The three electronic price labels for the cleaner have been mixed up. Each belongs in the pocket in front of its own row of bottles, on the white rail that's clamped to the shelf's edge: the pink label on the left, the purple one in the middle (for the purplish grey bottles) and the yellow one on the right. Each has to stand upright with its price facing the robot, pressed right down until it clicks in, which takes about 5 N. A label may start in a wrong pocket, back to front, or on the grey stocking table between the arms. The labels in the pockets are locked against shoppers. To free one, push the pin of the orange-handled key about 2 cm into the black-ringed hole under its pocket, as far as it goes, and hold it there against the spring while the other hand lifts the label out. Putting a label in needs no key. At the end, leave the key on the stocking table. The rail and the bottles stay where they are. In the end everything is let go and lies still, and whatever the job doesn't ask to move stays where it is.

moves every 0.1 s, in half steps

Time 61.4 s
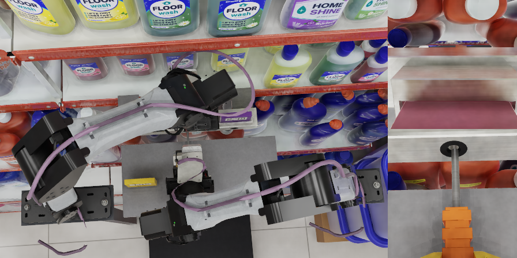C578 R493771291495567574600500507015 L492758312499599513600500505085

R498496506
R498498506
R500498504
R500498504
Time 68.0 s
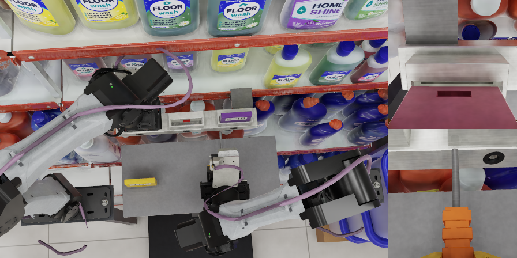C578 R512764289496564577600498506015 L464751310499599512600500505068

R545506481495500492490
R539506481495500492490
R535506480495500492490
R535506482495500492490
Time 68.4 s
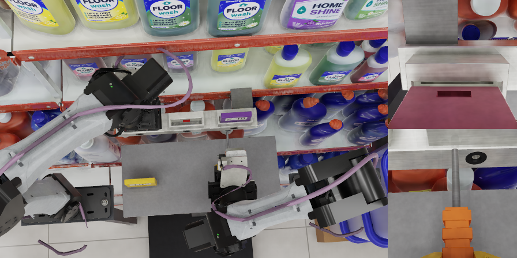C578 R516764289496564577600499506015 L464751310499599512600500505068

R533508486495500492490
R531508492495500492490
R529510492495500492490
R521508489495500492490
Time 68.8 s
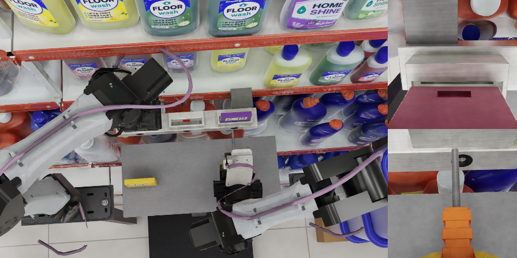C578 R518764289497564577600498506015 L464751310499599512600500505068

R515508485492498493490
R511508485492498493490
R511508485492498493490
R511508485494498494490
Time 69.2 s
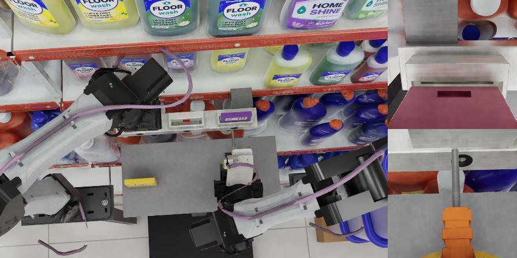C578 R518764289496564577600498506015 L464751310499599512600500505068

R513508485495500492490
R513506487494500494490
R513504491496500494490
R509502493
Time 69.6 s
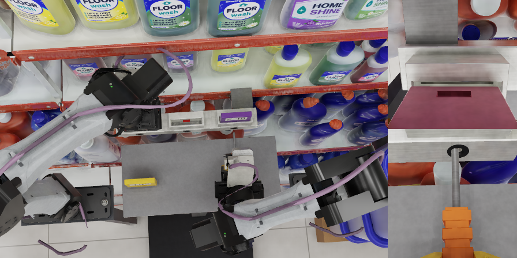C578 R519765288498566575600497506015 L464751310499599512600500505068

R508500497
R506500500
hold
hold
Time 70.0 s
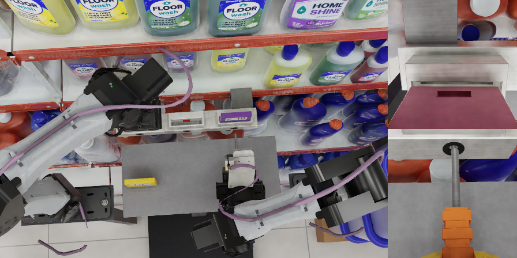C578 R520765288499566575600495506015 L464750310499599512600500505068

hold
hold
R500510502
R500518504 L502502500
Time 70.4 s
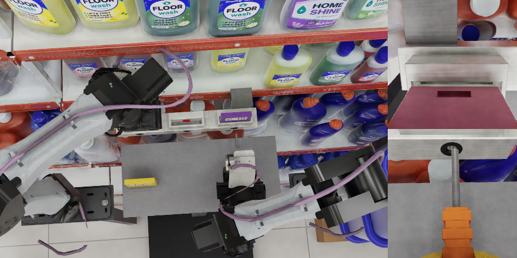C578 R521766288499566575600495506015 L464750310499599512600500505068

R500524506 L502502498
R496528506 L502504498
R491526507 L502506498
R487520509 L502510498
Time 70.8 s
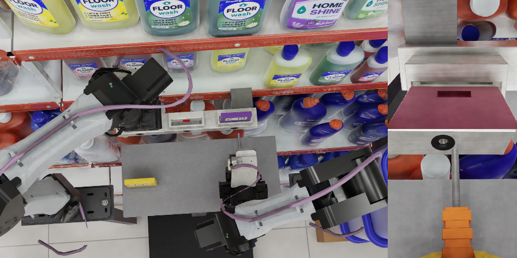C578 R522768289500566575600494506015 L464750310499599512600500505068

R485514511 L502514498
R487510515 L502516496
R487508517 L500520494
R487506519 L497524492
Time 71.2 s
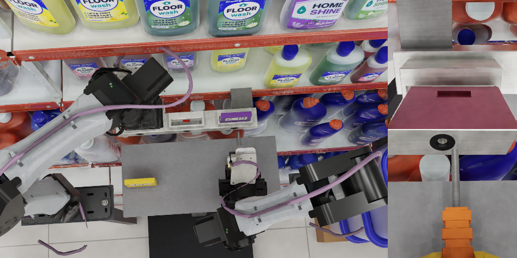C578 R522770290500567575600494505015 L465751311501599513600499505068

R485502521 L497524492
R485500521504496504490 L497520492
R485498517504496504490 L497516492
R483496511504496506490 L497516492
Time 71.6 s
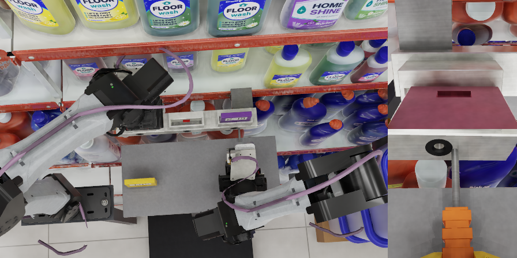C578 R523771292501567574600492506015 L465751311501599513600499505068

R481494509503496508490 L495516492
R483494509503496508490 L495516490
R483494509503498508490 L495514492
R483492509503498508490 L495514492
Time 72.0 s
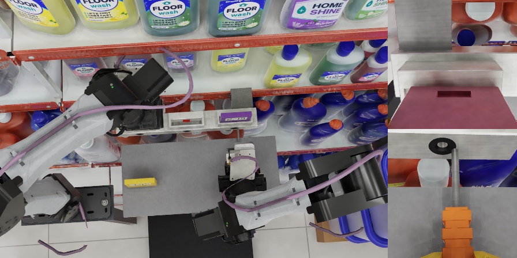C578 R522771292500567574599492507015 L465752311501599513600499505068

R485492509504498506490 L494514494
R487492507504498506490 L495514492
R489492507506498504490 L492514493
R493494508506500502490 L492514493
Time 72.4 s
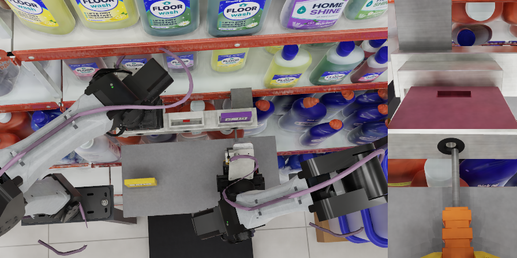C578 R521771292498568574600495507015 L465752311501599513600499505068

R495494508506500500490 L492514493
R495494508506500500490 L495514492
R495494508 L495514492
R497494508 L493514491
R497494508 L492514493
R497494508 L492514493
R497494508 L492514493
R497494508 L495514492
R497494508 L495514492
R495494508 L494514494
R498492502 L493510489
R498492496 L491508483
R499490490 L489506481
R499490484 L487504477
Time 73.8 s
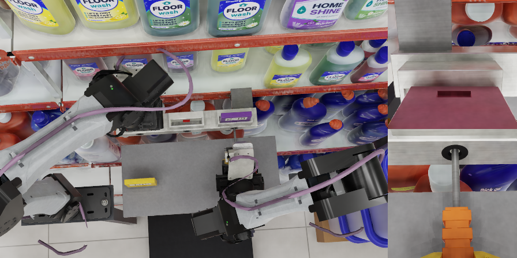C578 R520770292497566575600497506015 L465752311501599515600498505068

R503494482 L489504479
R505496484 L489508479
R507498488 L491512481494498504490
R509502489500500494490 L491516483494498504490
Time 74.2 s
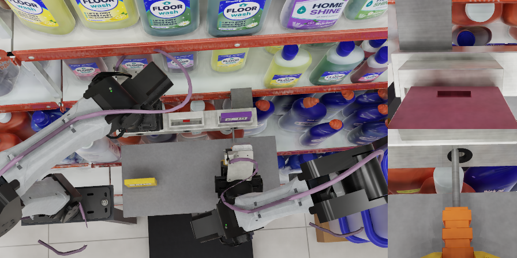C578 R519769292496565576600498506015 L465752311501599516600498505068

R511506489499500492490 L491520483494500504490
R513506489497500492490 L491520483494500504490
R513506489497502492490 L491520481492500503490
R511508489494502494490 L489520481492498505490
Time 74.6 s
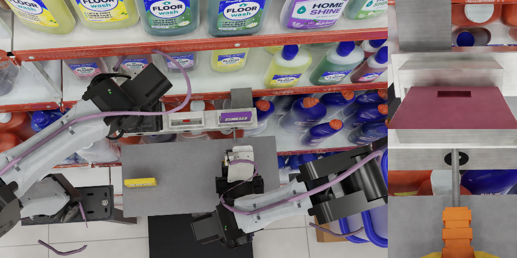C578 R520768292497563577600496507015 L465752311502599517600498505068

R507508488494502496490 L489520481492498505490
R505510490492502499490 L489520481490498505490
R503510492492502499490 L489520481490498505490
R503508492494502500490 L489520481490498505490
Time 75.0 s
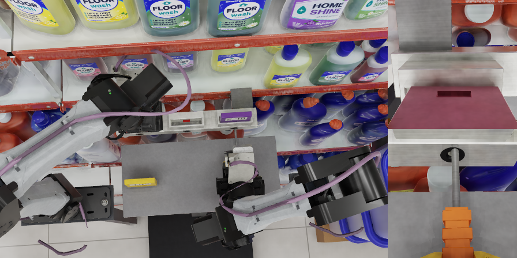C578 R520769291499564577600495506015 L465752311501599517600498505068

R500506494 L489520481490500505490
R500504496 L489520481490500505490
L489520481490498505490
L489520481490500505490
